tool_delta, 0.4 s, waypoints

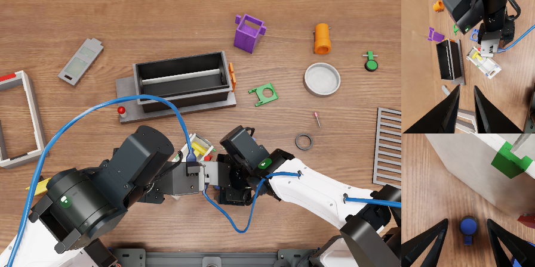R 52 875 158, -43 90 1, 0 -1 100, 67. L -64 648 164, 26 83 49, 2 50 -87, 24. Camera 895, 1 95 31, 100 -1 0

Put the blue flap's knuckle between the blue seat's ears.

R494501504500496501499 L500500500500500500500
